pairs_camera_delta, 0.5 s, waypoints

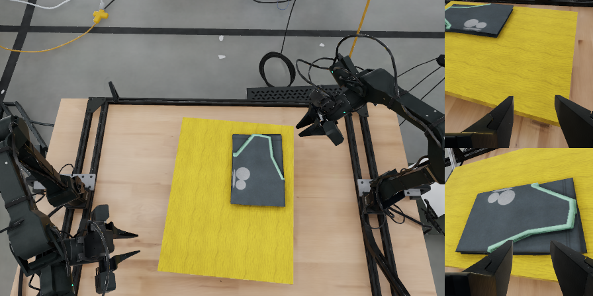R 222 -51 934, -77 50 39, -8 -69 72, 29. L -210 229 789, 81 5 58, 22 90 -38, 33. Camera 1040, 0 -42 -91

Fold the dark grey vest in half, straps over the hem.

R: position x=+48 y=+24 z=-29 rotation rx=+19.8 ry=-7.7 rz=+0.3 grip=+1 | L: position x=+0 y=+0 z=+0 rotation rx=-0.1 ry=+0.0 rz=+0.0 grip=+1
